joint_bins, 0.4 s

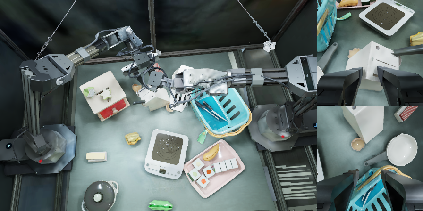R joints -10 8 0 -16 77 16, 122 -76 181, 27 3 -96, 90 -37 25, 33. L joints 43 33 -17 -44 91 114, 197 35 137, -66 -30 -69, -40 92 -2, 22. Camera -202 22 878, 38 -2 -93, -9 -100 -2

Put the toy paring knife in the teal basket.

137 154 97 118 129 115 139 128 128 128 128 128 128 82
